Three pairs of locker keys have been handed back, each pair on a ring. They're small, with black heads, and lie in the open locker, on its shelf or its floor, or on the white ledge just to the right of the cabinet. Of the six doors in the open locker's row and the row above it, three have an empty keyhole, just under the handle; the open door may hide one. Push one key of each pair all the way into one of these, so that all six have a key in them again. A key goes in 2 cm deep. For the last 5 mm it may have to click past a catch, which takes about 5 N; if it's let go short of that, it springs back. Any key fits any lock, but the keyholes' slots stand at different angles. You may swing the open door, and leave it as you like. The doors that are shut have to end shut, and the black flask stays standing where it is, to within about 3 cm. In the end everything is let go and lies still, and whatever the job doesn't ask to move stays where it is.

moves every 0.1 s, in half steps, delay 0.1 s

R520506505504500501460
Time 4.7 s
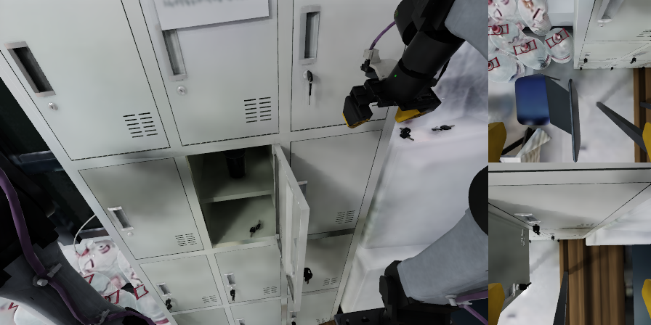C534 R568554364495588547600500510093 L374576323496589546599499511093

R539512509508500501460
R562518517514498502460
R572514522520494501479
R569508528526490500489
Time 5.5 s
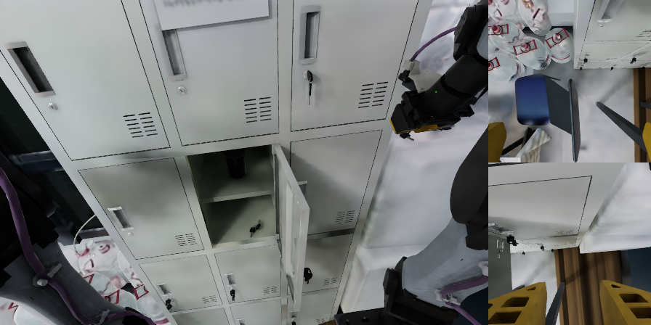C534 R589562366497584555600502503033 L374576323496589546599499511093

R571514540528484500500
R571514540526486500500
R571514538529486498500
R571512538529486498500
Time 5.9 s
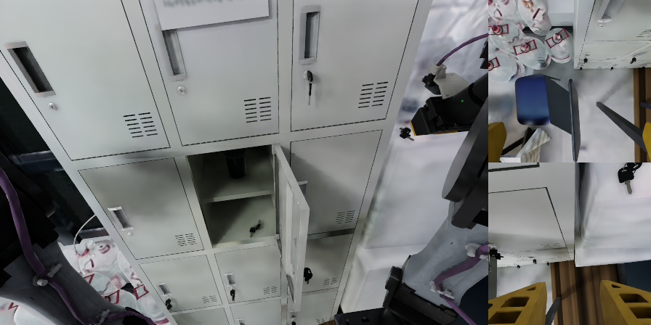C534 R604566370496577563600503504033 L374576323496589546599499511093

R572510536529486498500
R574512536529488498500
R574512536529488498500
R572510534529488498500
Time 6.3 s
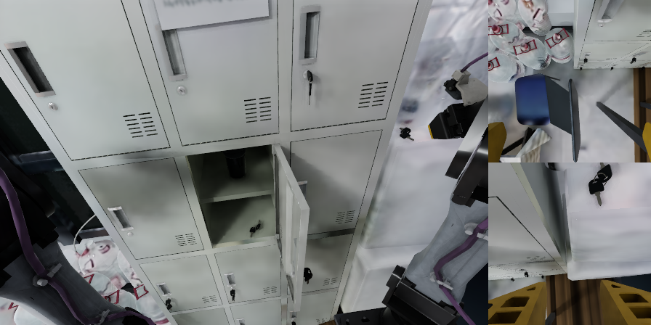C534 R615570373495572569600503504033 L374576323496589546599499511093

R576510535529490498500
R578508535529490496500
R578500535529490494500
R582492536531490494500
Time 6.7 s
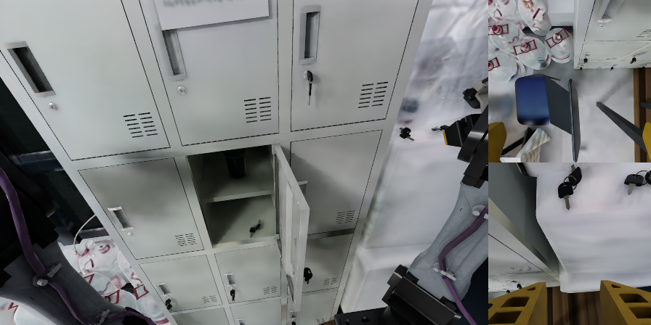C534 R629577376492565575600506505033 L374576323496589546599499511093

R584486538531490492500
R580484535531492492500
R555482528525492491500
R545480524523492493500
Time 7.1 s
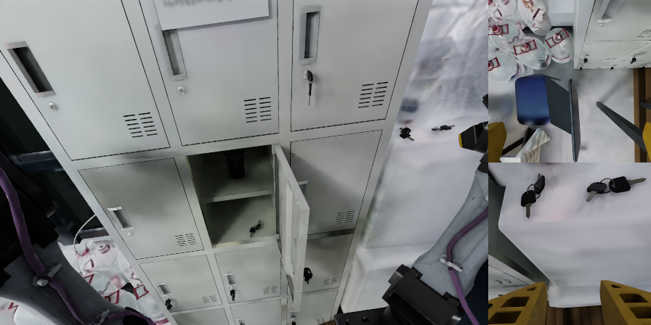C534 R641581379493558581600506505033 L374576323496589546599499511093

R541476524521492493500
R545478522521492493500
R540486518519492495500
R532488515517494496500
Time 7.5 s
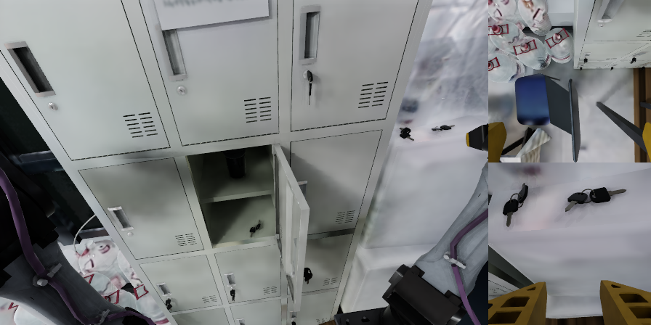C534 R646580381493554584600504506033 L374576323496589546599499511093

R528486514515494496500
R526482514515494494500
R526482514515494494500
R524484513513494496500
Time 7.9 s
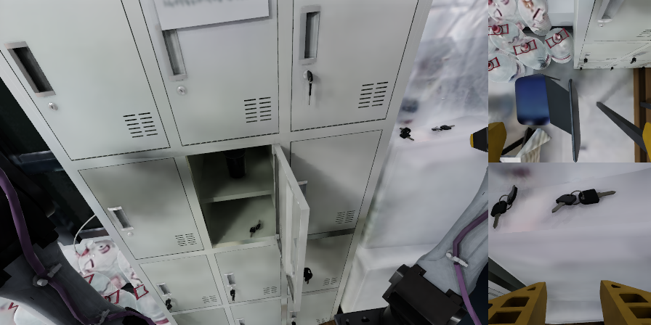C534 R650581382493551586600504507033 L374576323496589546599499511093

R525486511513494496500
R519484511511494495500
R513484508510494497500
R509482507508494497500
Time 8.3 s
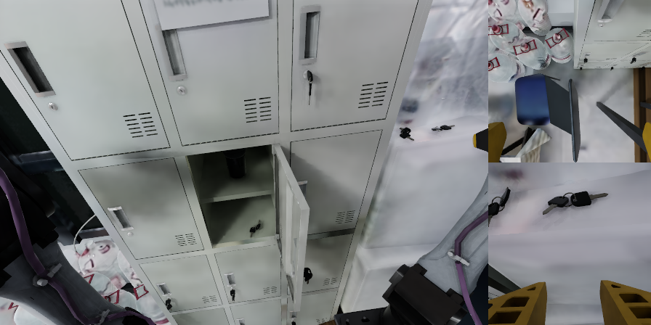C534 R652582383492550586600504507033 L374576323496589546599499511093

R507482507508494497500
R507486507508494497500
R505488507508494497500
R505490505506496499500
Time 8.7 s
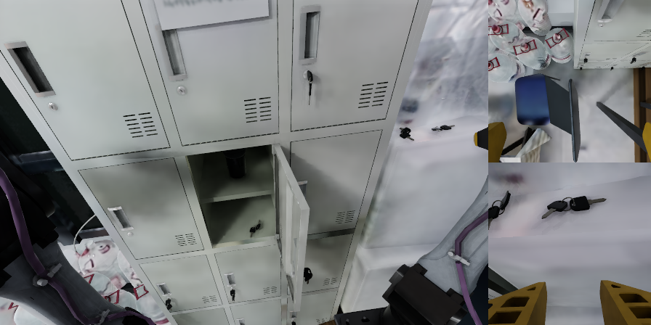C534 R652581383492548587600503508033 L374576323496589546599499511093

R504492503
R502494502
hold
hold
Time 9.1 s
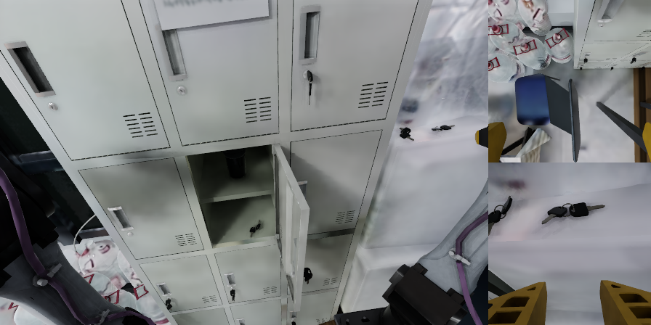C534 R653579384491546588600502509033 L374576323496589546599499511093

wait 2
R493502507500508500500
R486504514500516500500
R470508524498530502500
R457498532498544500500
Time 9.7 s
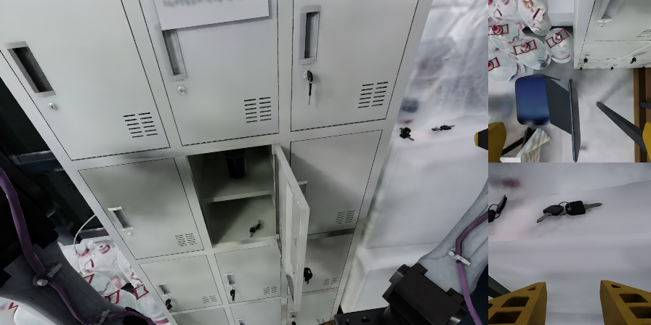C534 R653583384493546588600504506033 L374576323496589546599499511093

R454470542501552492500
R465454546504558486500
R480454540506564487500
R485466534505568491500
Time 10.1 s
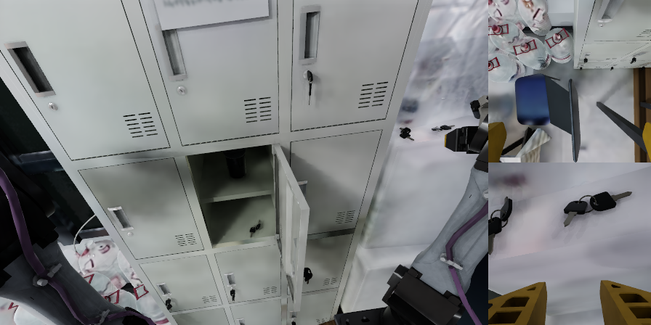C534 R641585392510550586599503487033 L374576323496589546599499511093

R499484538505564493500
R513488540505556493500
R525486526507544493500
R534496519505534495500
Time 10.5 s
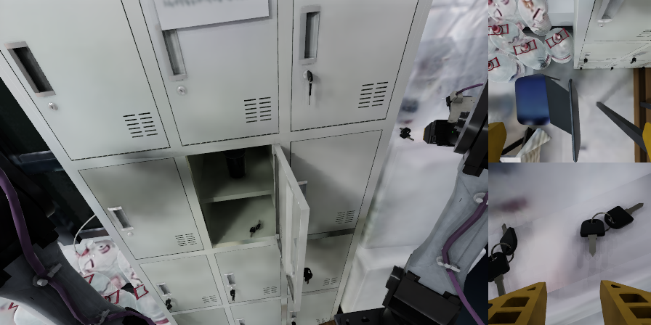C534 R637585400527549583595502468033 L374576323496589546599499511093

R536506519505526497500
R531512524503520496500
R524498528505514495500
R519480523507512493500
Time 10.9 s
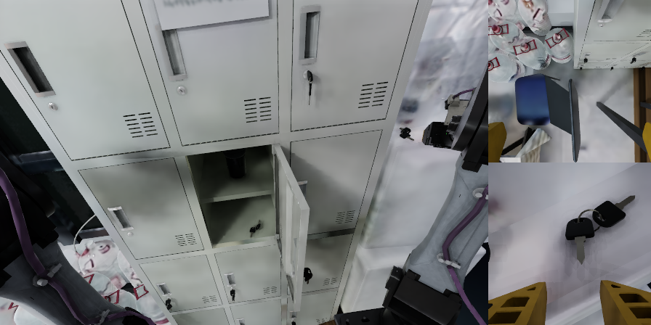C534 R641589402532550580592502462033 L374576323496589546599499511093

R515484520505510493500
R516488518505510495500
R515492522505510495500
R513498522503510496500
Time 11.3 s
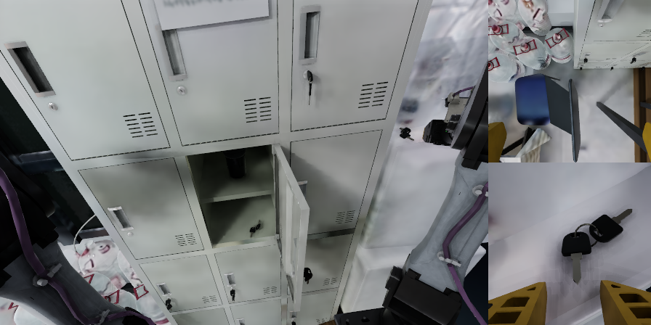C534 R643588404533548581592501462033 L374576323496589546599499511093

R513502522503510496500
R510502516500510498500
R507504509500510500500
R505506505498510500500
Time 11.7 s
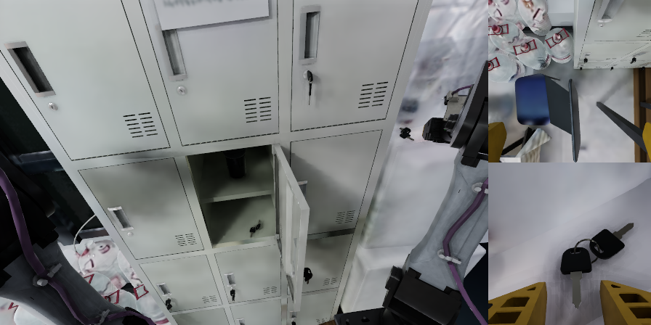C534 R644588407533547582592501462033 L374576323496589546599499511093

R504506503498510500500
R504504503498510500500
R504506503498510500500
R504504501500510500500
R504504501500508500500
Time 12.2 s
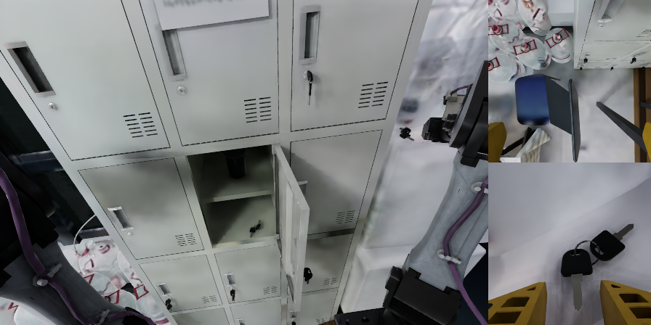C534 R644588407535547581592500460033 L374576323496589546599499511093

R504504499
R502504498
R502504498
R501506496
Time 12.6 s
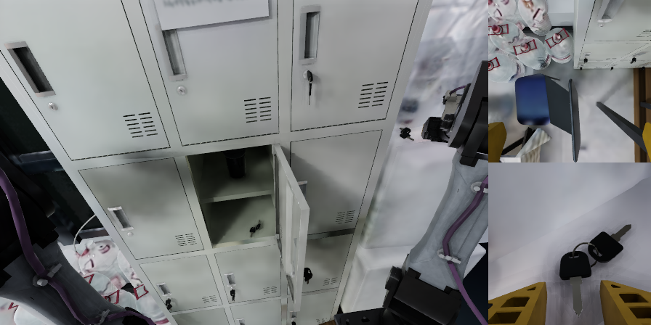C534 R644588407537547580591500457033 L374576323496589546599499511093

R500506498
R500504498
R498506498498498502468
R498506498498498502468
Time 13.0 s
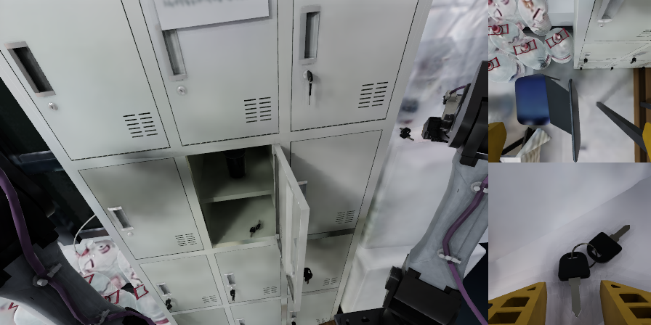C534 R644588407538547580590500457012 L374576323496589546599499511093

R498504498498498502489
R498504498498498502495
R498504498498498502495
R498504498498498502495
R498504498
R498504498
R498504498
R498504498
R496504497
R496502499
R496504499
R498502498
hold
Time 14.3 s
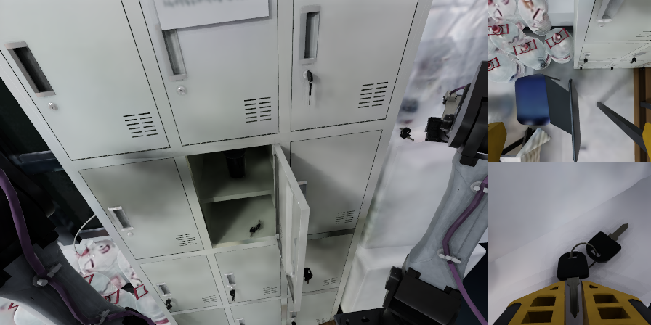C534 R644588408538547580590500457007 L374576323496589546599499511093

R498502498
R496504499
R498504500
hold
R489490480 L521498507502506498460
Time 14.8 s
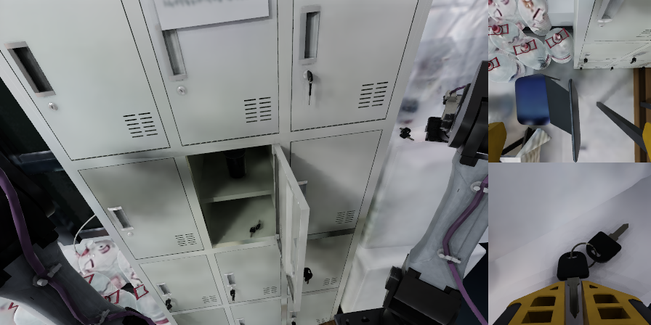C534 R644588408538547580590500457007 L374576323496589546599499511093

R481478463 L544494514506514497460
R468466441500500500495 L570492522511520495460
R458452422503500496495 L591478529515528496468
R459440416507500493495 L602466534520530499479
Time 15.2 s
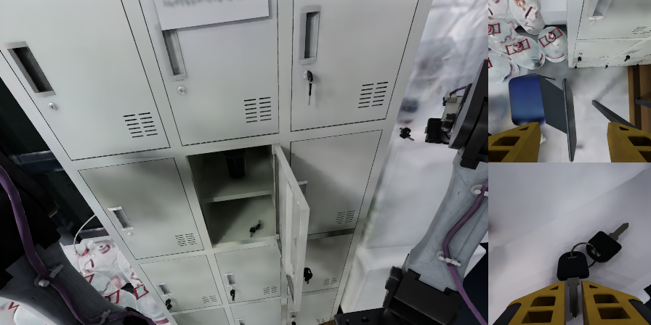C534 R640588401536551578591501458007 L380579325501588547600496505027

R474436442511500491495 L581466527518524499495
R481408463519494480495 L588472522517524494500
R483386477526490473495 L594476523517526490500
R477372475529488468495 L612476526518532488500
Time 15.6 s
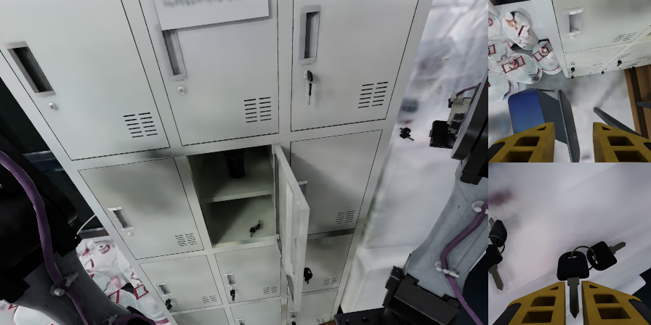C534 R636584393535551579591500459007 L390576329505585552600498494022

R482384481528490472495 L594474519516526490500
R482378485531490468495 L595470515518524488500
R482376485531488466495 L599472514520526487500
R478364483534488462495 L615472516520530485500
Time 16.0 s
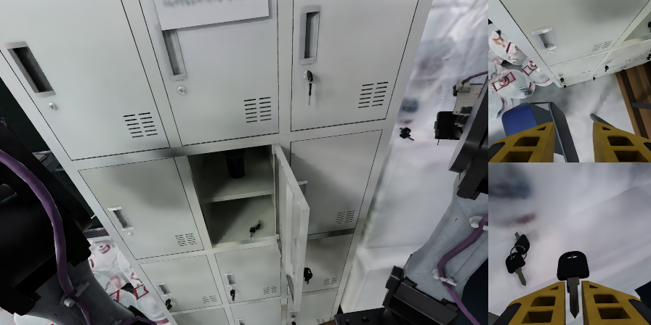C534 R633574391534543584593496464007 L400574332513582556598496482022

R484372486533490466495 L595472511518524488500
R478368485535488463495 L596468509520524487500
R474366482538486461495 L602468508522526487500
R470358480540484457495 L614468508522530485500
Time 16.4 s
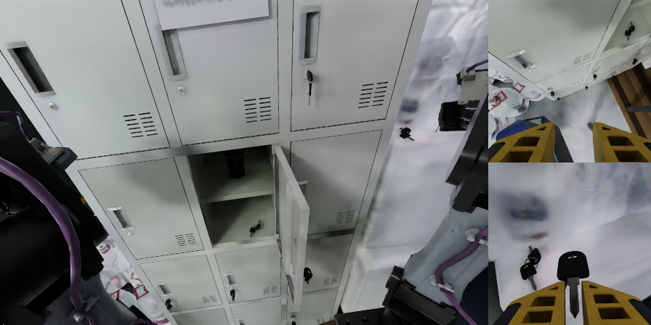C534 R630564389532535588595491469007 L411571334522577560595496470022

R461354476543480455495 L620462507525532483500
R451356473545478454495 L619458502527532483500
R445368474543478455495 L613460502527530482500
R437382471540474457495 L613460498527530482500
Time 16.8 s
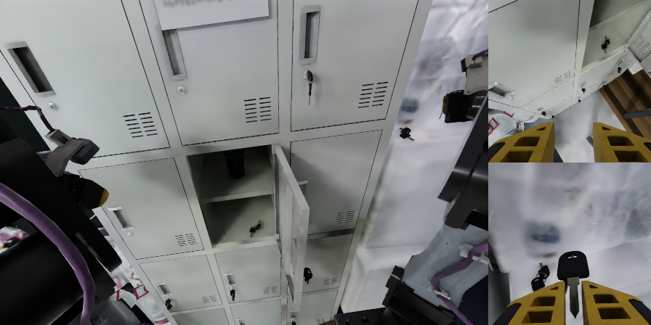C534 R624552386526521594596483477007 L426568336534570563589498455022

R429392470540472457495 L616458496525530479500
R430402468540472459495 L610458495525530481500
R420416465540470459495 L610456493523530479500
R416424464540468459495 L608454491521530479500
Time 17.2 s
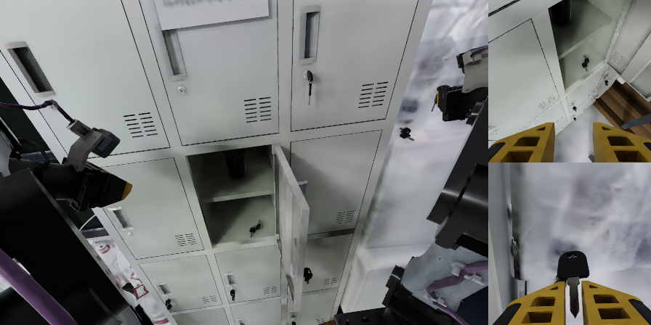C534 R617548383516511598596477487007 L438564337544562565582500443022

R414432462538470461495 L604456490517528478500
R410434461538468461495 L602454490515528478500
R407438459538468461495 L600454492513528478500
R408444461535468463495 L592454495513528480500
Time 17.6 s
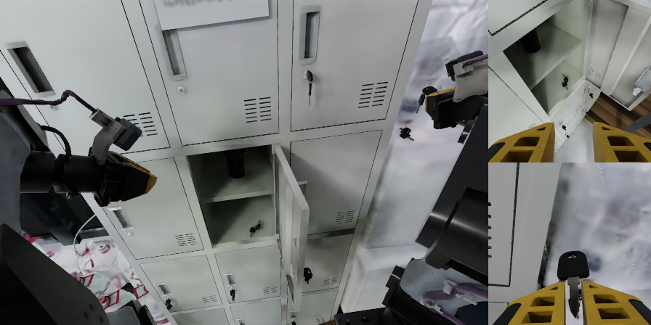C534 R604547379500501600595470501007 L455559336560554558569501428022

R405450461535466463495 L587452496513528480500
R403454458537464463495 L585450496511530479500
R407456459535468464495 L579450497511528481500
R401458458535466466495 L579444495508528483500
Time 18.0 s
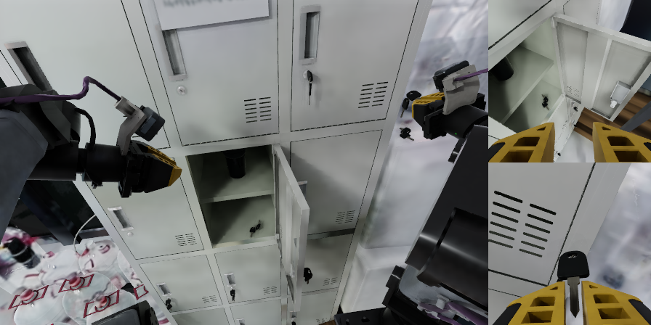C534 R594549375484494599591461512007 L469555335573549547555498417022

R393458455537462467495 L581438495508530483500
R401462458535466468495 L572436494510528485500
R401466456534466470495 L571434498508528485500
R398466451535466468495 L575434498508532485500
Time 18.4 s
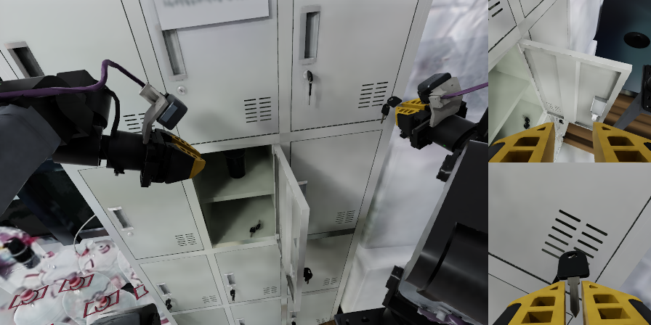C534 R582549372466488593584452524007 L481549333582545536541498409022

R406468453532468472495 L569440499506530485500
R402470450534466470495 L544454502506518487500
R398474448534464470495 L520464503506508489500
R410478451532470474495 L510466497507504491500
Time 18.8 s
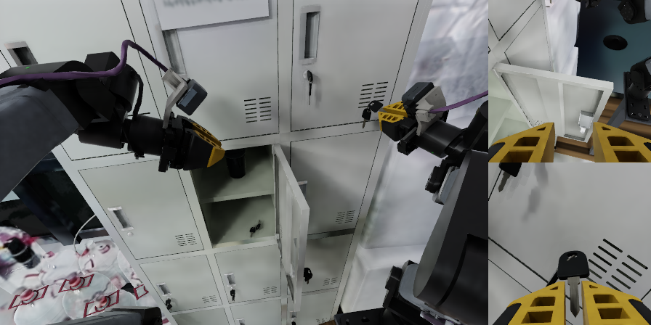C534 R569549368449484585574442534007 L488547335587543525530495405022

R410480451532470476495 L509466495509504491500
R408482449532468476495 L509466495509504491500
R420484453529474480495 L509468495509504491500
R420486453529472480495 L507472493509504493500
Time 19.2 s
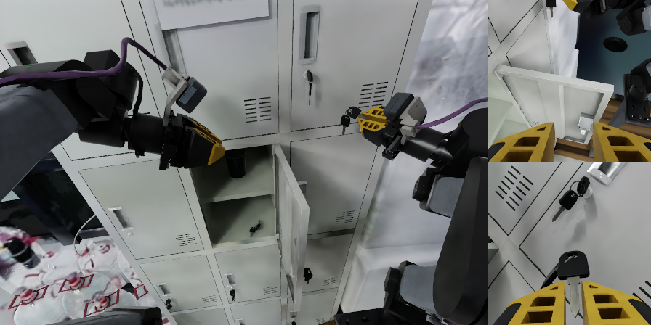C534 R556549363433483573561432540007 L489545335587541525530495405022

R416488450531470480495 L505480493507504495500
R425490455529474482495 L503488494
R426492453531474482495 L501494494
R424494453533474480495 L501498496
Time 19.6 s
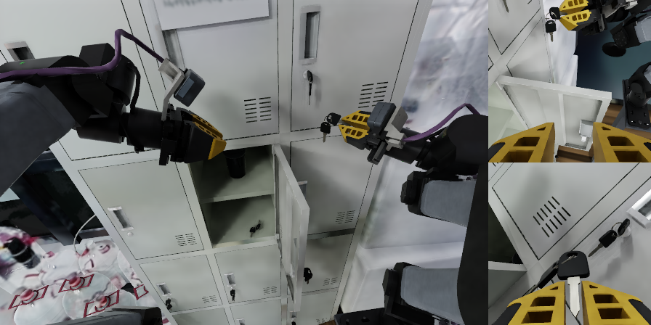C534 R545549358421483559549425544007 L489543334589539525528497404022

R435494459528478484495
R433494456531478482495
R430492454533474482495
R443492462526480485495
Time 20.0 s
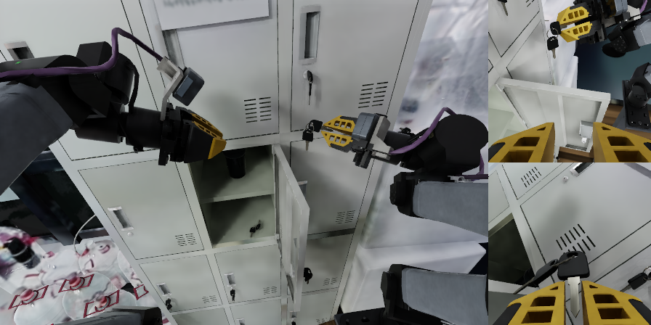C534 R533550353411485543534416542007 L489542334589538525528498404022

R442492464526478485495
R435488463528476484495
R446482468528480488495
R446480470530480486495
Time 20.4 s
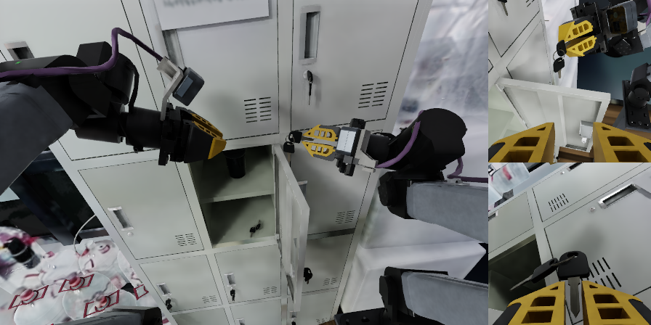C534 R523551347404489527521410538007 L489542334589538525528498404022

R442484470530478484495
R451482473526482487495
R455482472528482488495
R457488474526484489495
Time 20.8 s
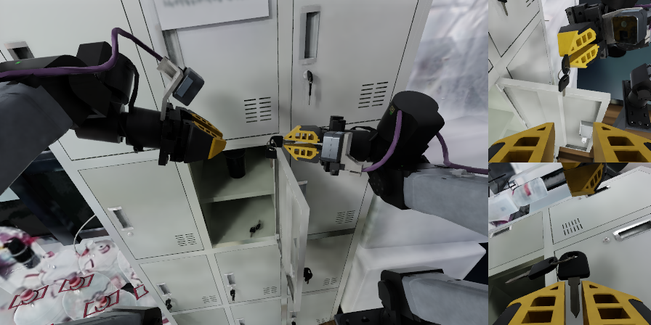C534 R515550344401494514510406532007 L489542334589538525528498404022

R452484469526480489495
R469484479521488493495
R478488487517492492495
R477490489517494494495
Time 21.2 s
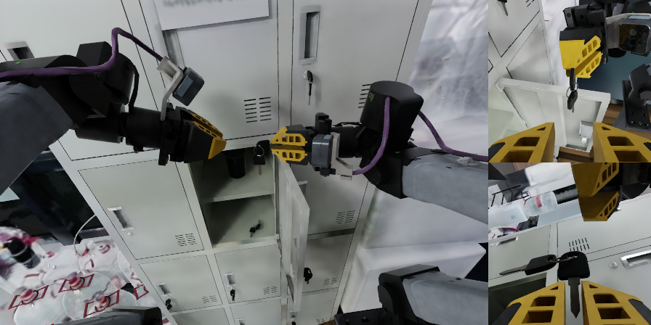C534 R509550341400499503502403525007 L489542334589538525528498404022

R476488487517492494495
R478486487517494496495
R481486491517496496495
R483484492516496498495
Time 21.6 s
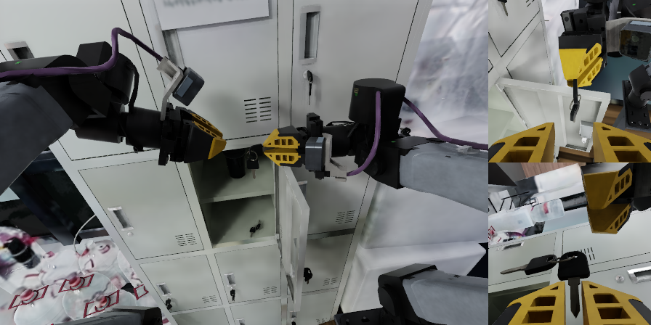C534 R505550339400502497498403522007 L489542334589538525528498404022

R483482494516498498495
R483482494516498498495
R489480494514500500495
R494482497512502500495
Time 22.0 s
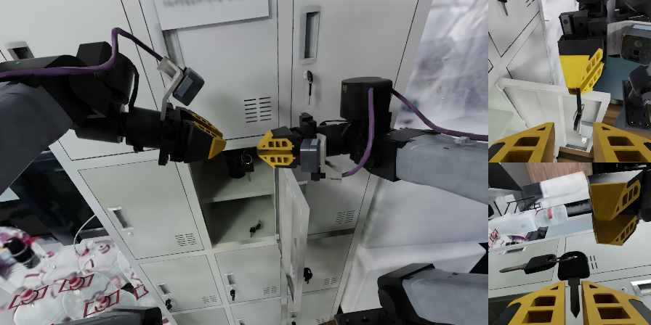C534 R503550338400504493495402519007 L489542334589538525528498404022

R498482500510504501495
R498480500510504501495
R498480500512504504495
R498478500512504504495
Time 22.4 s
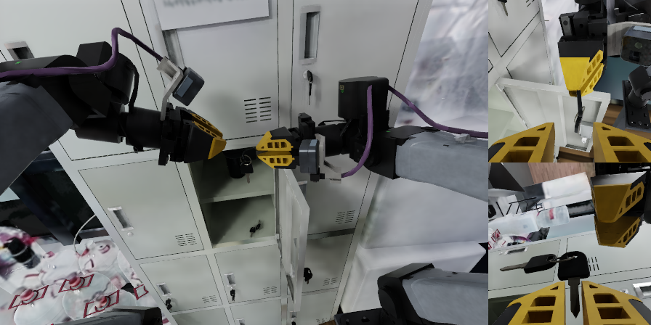C534 R502550337400505493494402519007 L489542334589538525528498404022

R498480500512504504495
R498480498510502503495
R501480496510502503495
R501484496508500503495
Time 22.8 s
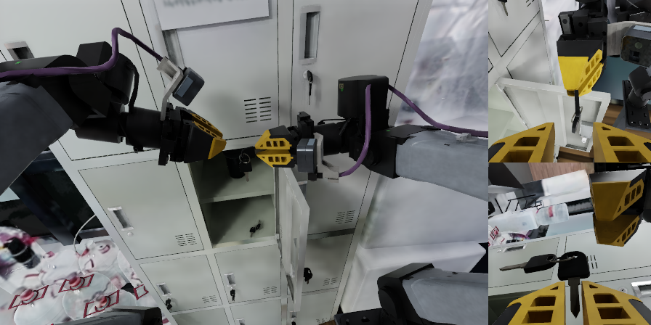C534 R502549338400505494494402517007 L489542334589538525528498404022

R501488496506500503495
R500496500
hold
hold
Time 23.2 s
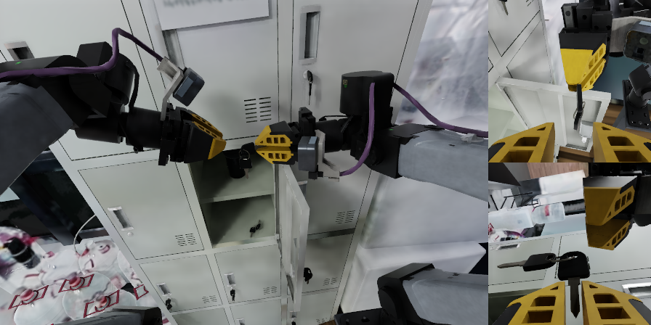C534 R502547337400504494496401513007 L489542334589539525528498404022

hold
R500504500
hold
R500504500
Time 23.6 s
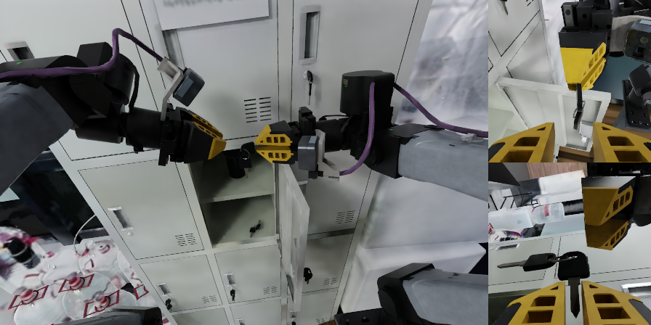C534 R502547337400504494496401514007 L489542334589539525528498404022

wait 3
L518504500496502499500
L534508503494502499500
L542508506492502499500
L525500510
L518496515498494500500
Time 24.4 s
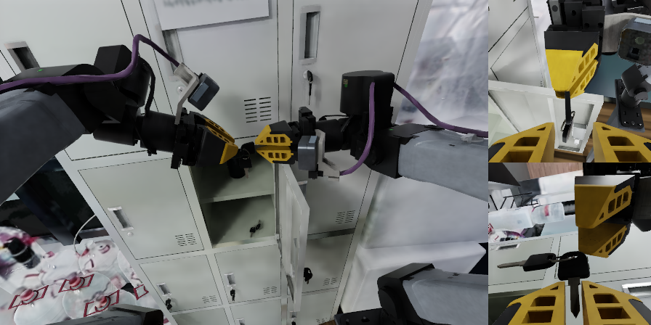C534 R502547337400504494496401514007 L495545333590540519524494403022

L516498514500494500500
L519502511
L516504512
L514500512
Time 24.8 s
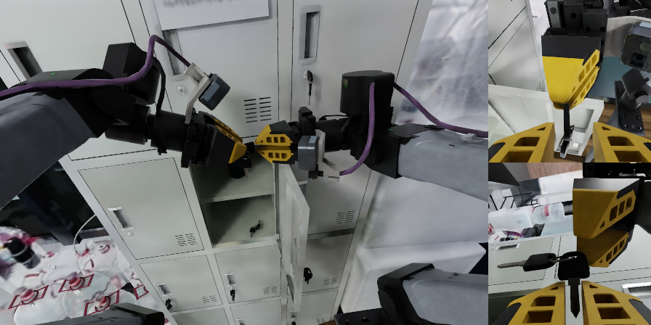C534 R502547337400504494496401514007 L498546334589541519524493403022

L514498512500496498500
L512496512
L511496512
L507498511
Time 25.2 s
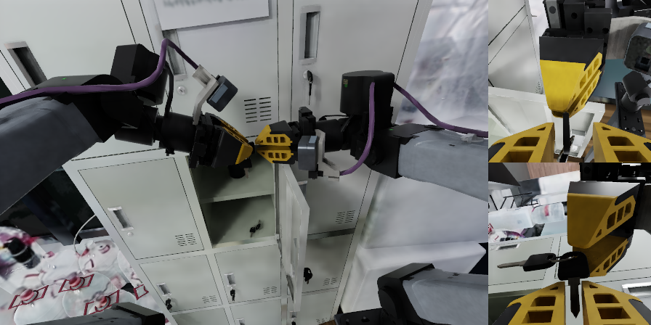C534 R502547337400504494496401514007 L500547334589541519524493403022

L505498511
L503496508
L501496508
L501496506
